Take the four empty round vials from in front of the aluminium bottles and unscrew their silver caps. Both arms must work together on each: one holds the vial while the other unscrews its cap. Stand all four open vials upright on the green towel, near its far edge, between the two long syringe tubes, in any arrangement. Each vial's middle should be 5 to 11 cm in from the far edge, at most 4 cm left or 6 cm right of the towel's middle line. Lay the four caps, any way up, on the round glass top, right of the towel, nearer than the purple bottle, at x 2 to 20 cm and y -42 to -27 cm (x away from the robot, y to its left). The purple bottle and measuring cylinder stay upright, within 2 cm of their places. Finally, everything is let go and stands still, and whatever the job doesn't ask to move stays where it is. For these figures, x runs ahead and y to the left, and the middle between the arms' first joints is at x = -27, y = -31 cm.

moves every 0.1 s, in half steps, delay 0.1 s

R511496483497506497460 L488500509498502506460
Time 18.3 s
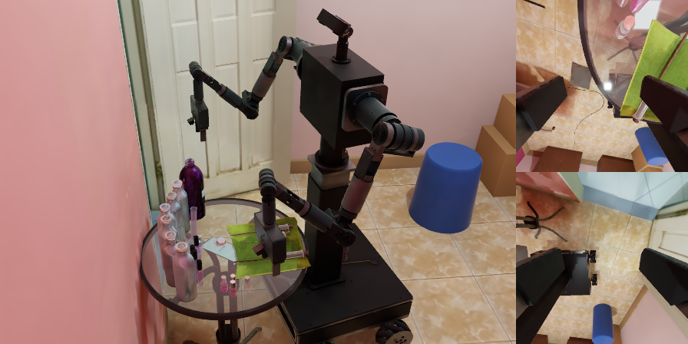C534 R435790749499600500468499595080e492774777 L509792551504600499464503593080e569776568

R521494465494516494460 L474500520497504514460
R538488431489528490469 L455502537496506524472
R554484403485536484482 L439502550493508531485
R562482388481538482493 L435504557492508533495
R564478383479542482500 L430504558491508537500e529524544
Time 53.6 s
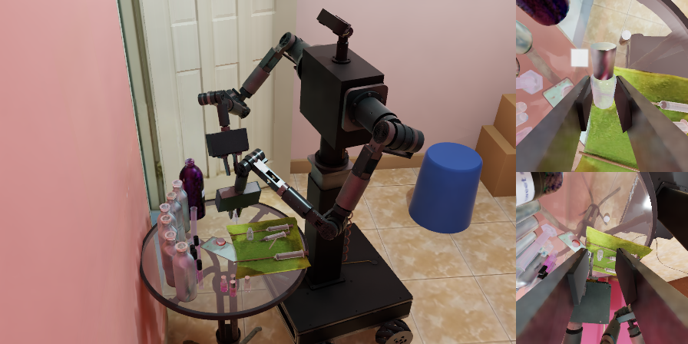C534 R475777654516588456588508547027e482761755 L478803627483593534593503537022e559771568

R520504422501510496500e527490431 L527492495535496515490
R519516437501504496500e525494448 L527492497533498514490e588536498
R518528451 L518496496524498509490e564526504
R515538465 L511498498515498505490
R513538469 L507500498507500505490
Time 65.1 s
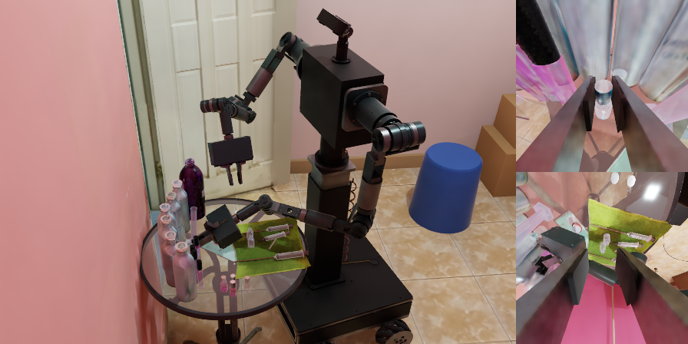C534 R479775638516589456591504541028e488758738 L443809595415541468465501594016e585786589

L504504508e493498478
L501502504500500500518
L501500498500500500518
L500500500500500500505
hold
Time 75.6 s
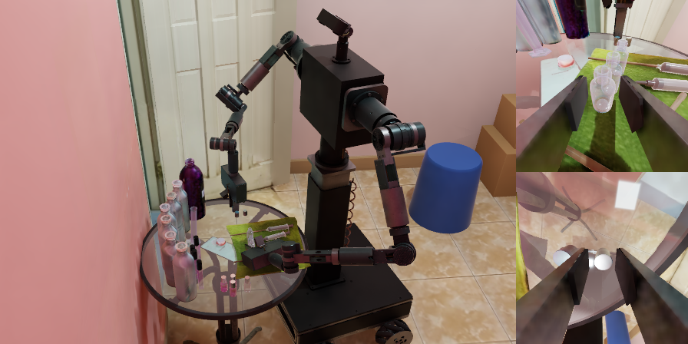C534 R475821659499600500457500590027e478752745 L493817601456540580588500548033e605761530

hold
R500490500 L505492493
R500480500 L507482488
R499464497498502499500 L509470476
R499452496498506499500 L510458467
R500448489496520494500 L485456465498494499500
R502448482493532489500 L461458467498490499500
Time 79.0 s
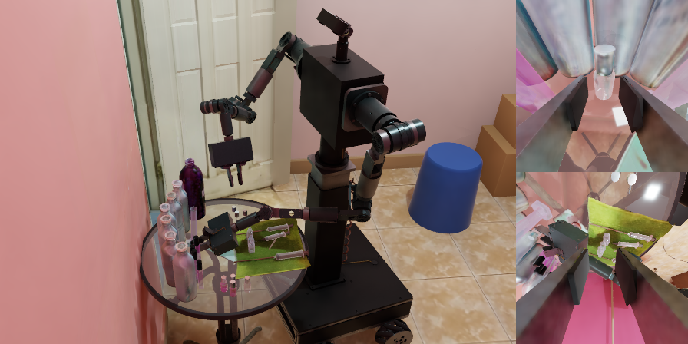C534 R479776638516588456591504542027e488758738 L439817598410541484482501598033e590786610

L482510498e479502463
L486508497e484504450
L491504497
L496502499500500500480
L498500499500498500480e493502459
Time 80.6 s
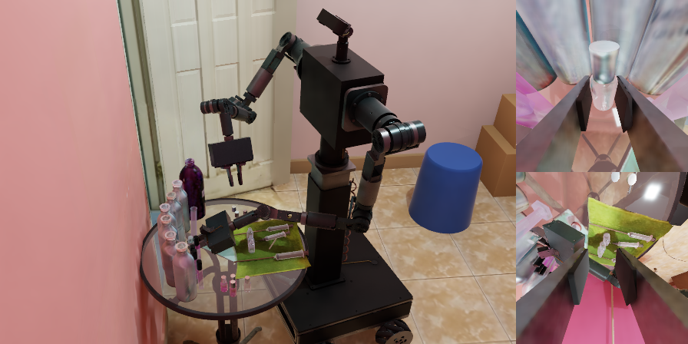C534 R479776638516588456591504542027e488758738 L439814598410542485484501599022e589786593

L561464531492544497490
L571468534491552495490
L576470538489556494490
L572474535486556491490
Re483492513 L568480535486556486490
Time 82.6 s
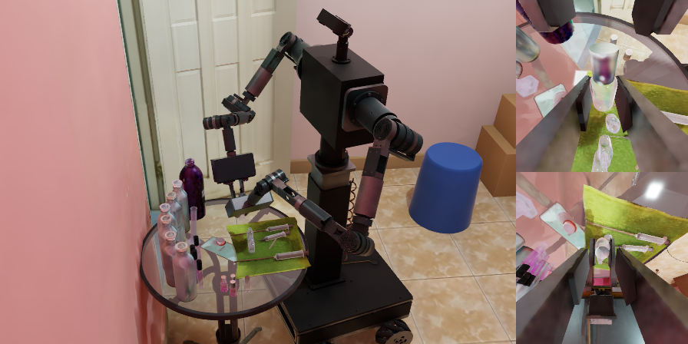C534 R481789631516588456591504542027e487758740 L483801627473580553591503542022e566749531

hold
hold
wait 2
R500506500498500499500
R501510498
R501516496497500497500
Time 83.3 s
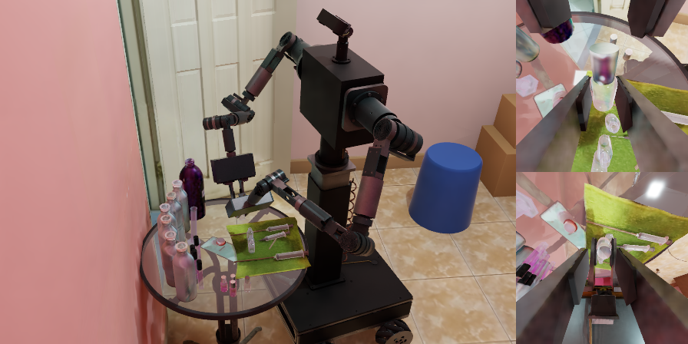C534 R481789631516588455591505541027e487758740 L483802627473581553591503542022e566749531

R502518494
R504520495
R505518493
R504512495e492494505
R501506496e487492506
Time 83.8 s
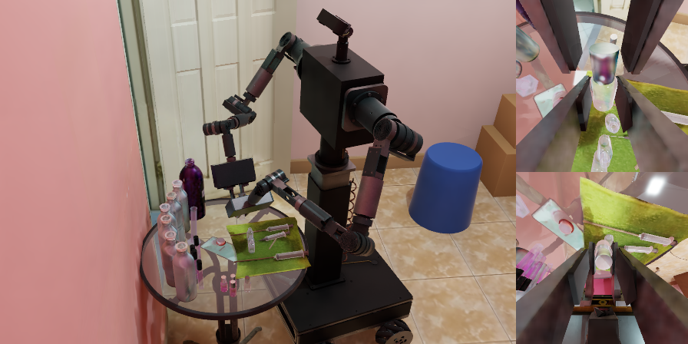C534 R482794629518587454591504542027e488760741 L483802627473581553591503542022e566749531

R498502499500500500483
R500500500500500500483
R500502500500500500494
R501502498500500500494
R500500500496478511494
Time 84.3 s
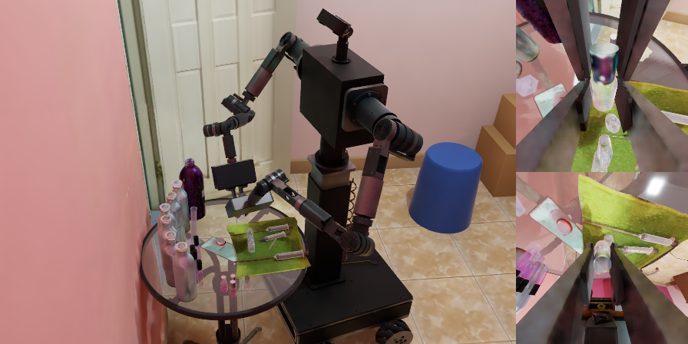C534 R482795629518587454591504542016e486758742 L483802627473581553591503542022e566749531

R500500500491456524504e476484513
R497502501486430538500e469480514
R497502501482408549500
R497500501480406550500
R499500502482406551500
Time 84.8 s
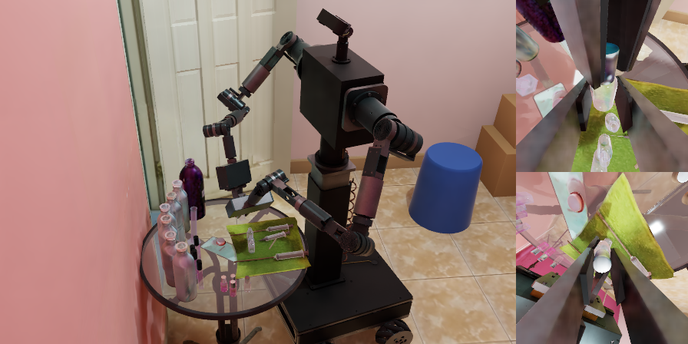C534 R482795629518587454543535583016e481754744 L483802627473581552591503541022e566749531

R499500502482406551500
R497498501482406551500e485486505
R497498503481406553500e490490505
R499498502480404550500
R497500501482406549500
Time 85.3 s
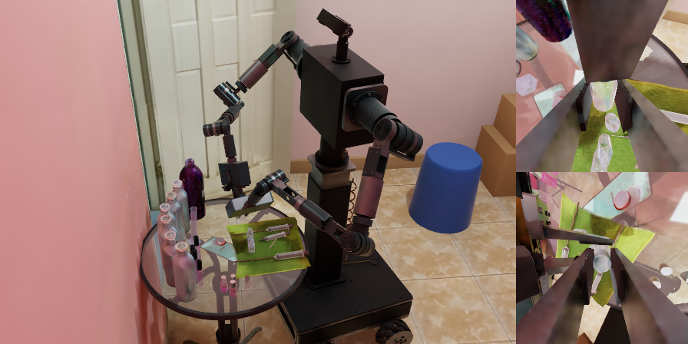C534 R482794629517587454441546566016e475749746 L483802627473581552591503541022e566749531

R497500501482406551500
R499498502482412549500
R497498503484416545500e494494504
R497494503488438534500e499500504
R499490504490460522500
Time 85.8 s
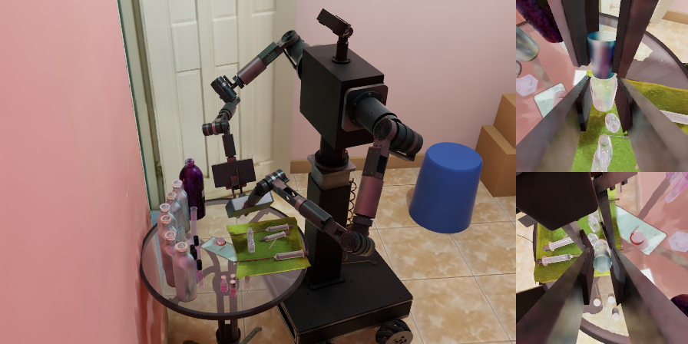C534 R482793629517587454402512487016e471744747 L483802627473581552591503541022e566749531

R497484509495476513500
R494480511498490506500
R495482509
R495486509
R497492503
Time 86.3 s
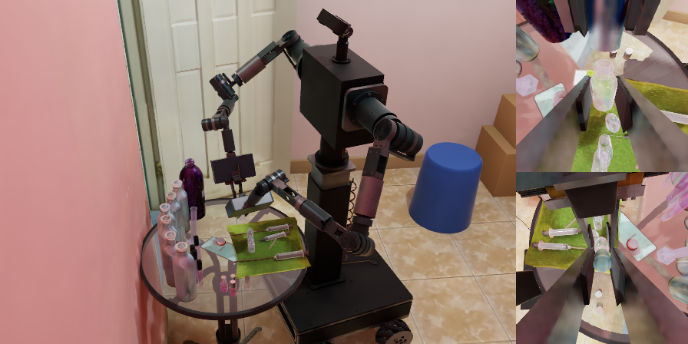C534 R481790632516587454404502471016e469743749 L483802627473581552591504542022e566749531

hold
hold
hold
R499504508505512498500 L510500484505498504490
R498508516512524496500 L519498471512496507490
R499512532522544493500 L538502442526490511490e625526467
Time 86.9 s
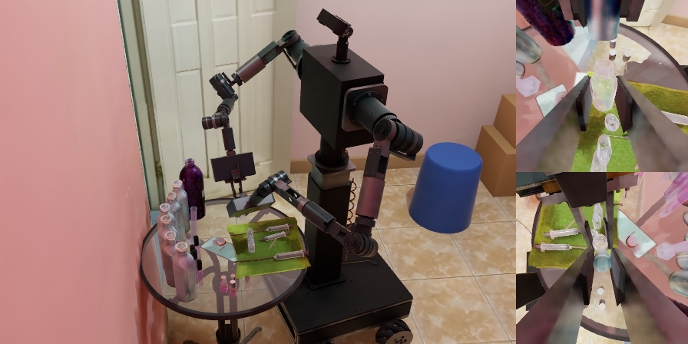C534 R481789633515588455403505478016e469742749 L484801625470578555590504542022e572749529

R499516544527562489500 L551502418534486517490e668512454
R499518549530570487500 L563508408537484516490
R501518551534572489500 L563508402539482516490
R502524552534572489500e524520475 L553526417529472513490
R505530551531572490500e529528479 L540538438522464510490
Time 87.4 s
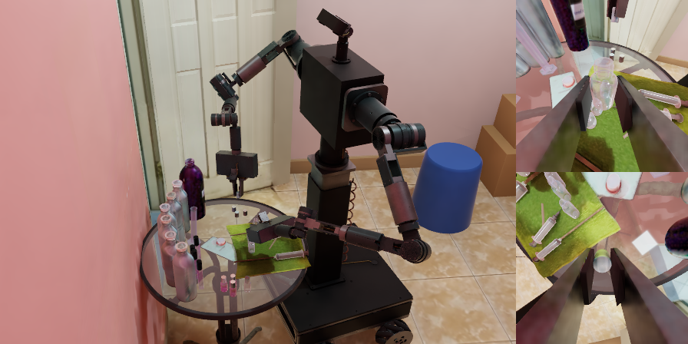C534 R480794647502597478411512543016e470742747 L497800605449549571582503557022e606744518

R514554550524568492500 L524550468511454504490
R515572552520562497500 L506562489504444499490
R516584549518550498500 L509556510503458499490e405446461
R515586540513538500500 L497560486494458498490e449508499
R511568523506522500500 L498538506499482497490
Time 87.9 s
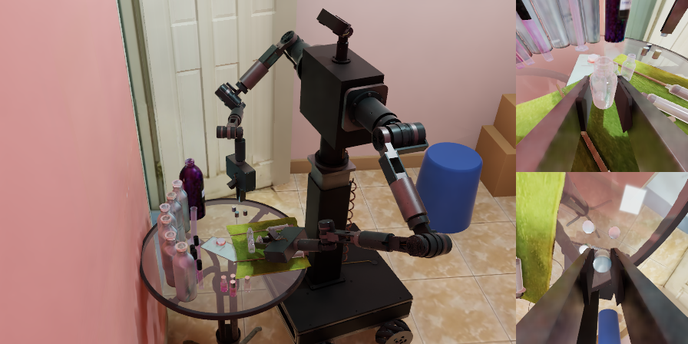C534 R482811660499600498450502587016e477751746 L499813598421541546551501586022e608737513

R505550508503508499500e521526506 L496522511501496498490
R503530503e516518502 L495512502e518528515
R504516501 L497506501e526526516
R500508500500500500514 L498504499500498500514
R500502500500500500511 L500502500500500500511
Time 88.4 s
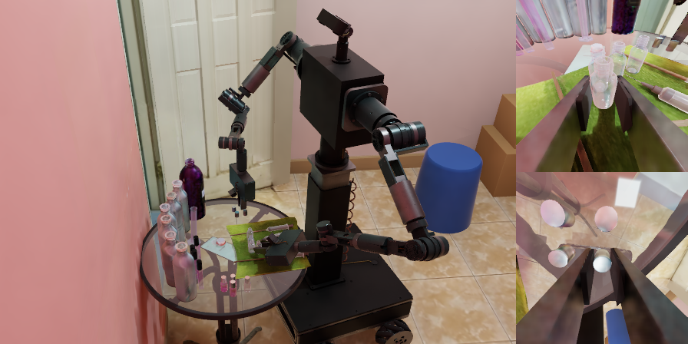C534 R483821663500600500458500591020e481757748 L498818599419541541546501589027e609743517

hold
Le511508506
Le511508506
hold
hold
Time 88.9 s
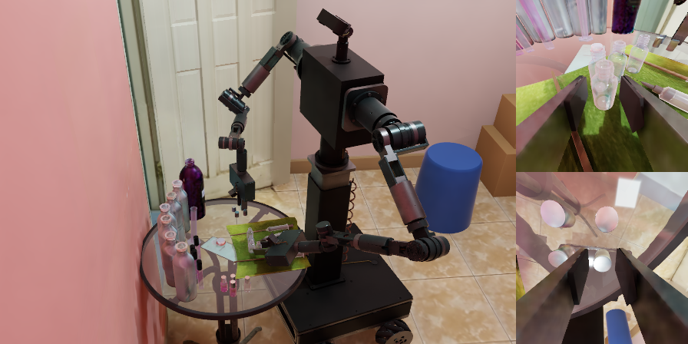C534 R483821663500600500458500591027e481757748 L498818599419541541546501589034e610744517

hold
hold
R500490500 L503494499
R500482500 L505486498
R499464502 L513472492500512500500
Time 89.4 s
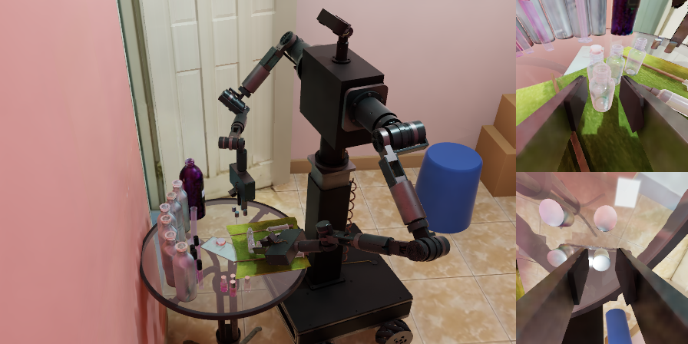C534 R483821663500600501457499590027e481756748 L499816599419541542546501589034e612744517

R499450504 L521460489500524500500e530460483
R497438514 L524454475497538501500e557472495
R495430526 L527448465500552500500
R492428533 L523450453500550500500
R492426540 L517450449499548502500
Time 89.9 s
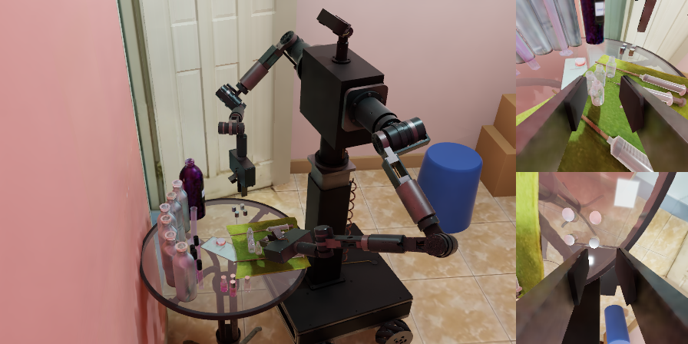C534 R483805667500600501457499590027e477753749 L506805594440542568575500566034e621738516

R494446530e491496512 L509462463499536502500
R494466517e498502506 L499474472499520502500
R499484508 L500488487499510502500
L497496497
hold
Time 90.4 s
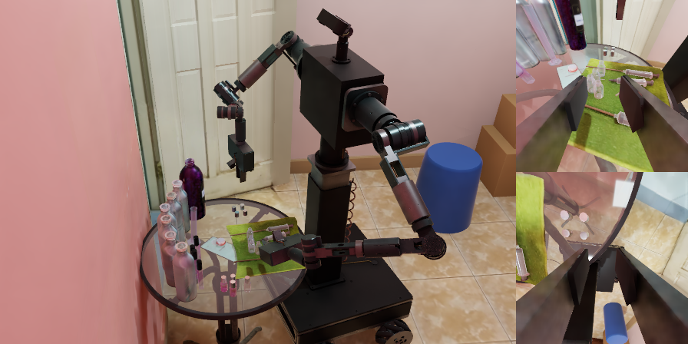C534 R482794673499600500458499591027e474751752 L508798587457542580589501547034e618739516

hold
hold
hold
hold
hold
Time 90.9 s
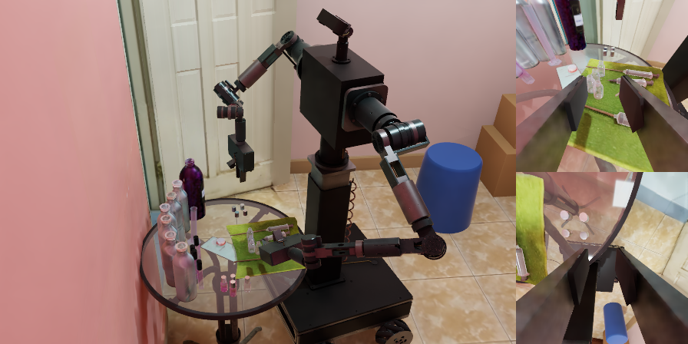C534 R482794673499600500458499591027e474751752 L508798587458542580589501546034e618739516

hold
hold
hold
hold
hold
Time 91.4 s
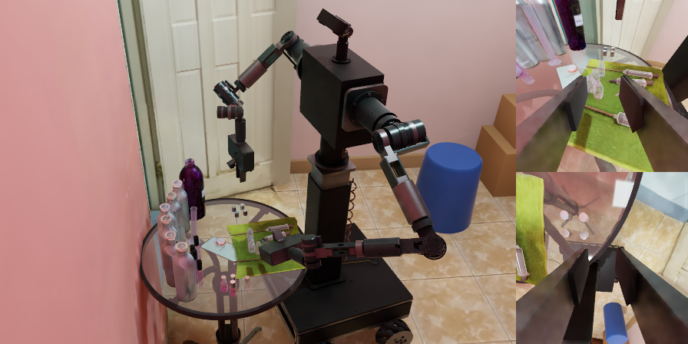C534 R482794673499600500458499591027e474751752 L508798587457541580589501546034e618739516

hold
hold
hold
hold
hold
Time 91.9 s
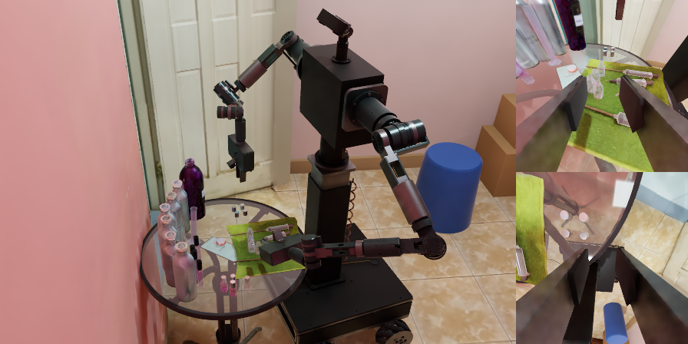C534 R482794673499600500458499591027e474751752 L508798587457541580589501546034e618739516

done
